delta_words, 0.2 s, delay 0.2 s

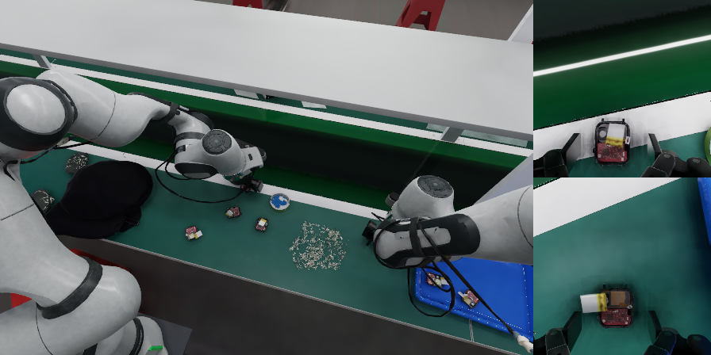R 350 855 339, -1 100 0, 82 0 -58, 73. L -69 855 578, 16 95 28, 88 -1 -47, 73. Camera 869, 0 81 58, 100 0 0

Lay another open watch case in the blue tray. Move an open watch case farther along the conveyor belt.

R tipaway 0 close 39 L left 2 up 3 near 1 tipaway 0 close 40
